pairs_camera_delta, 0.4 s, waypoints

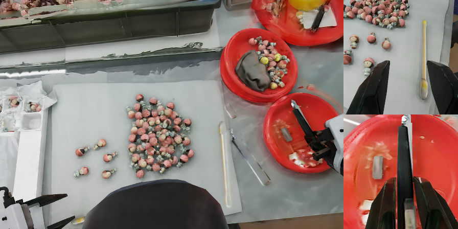R 312 49 647, -26 -37 89, 92 -36 12, 17. L -207 183 573, 82 -22 52, 41 87 -28, 40. Camera 675, 0 -30 -95

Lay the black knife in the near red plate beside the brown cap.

R: position x=+0 y=-1 z=+4 rotation rx=+0.3 ry=+0.2 rz=-0.2 grip=-17 | L: position x=+0 y=+0 z=+0 rotation rx=+0.0 ry=+0.0 rz=+0.1 grip=+1
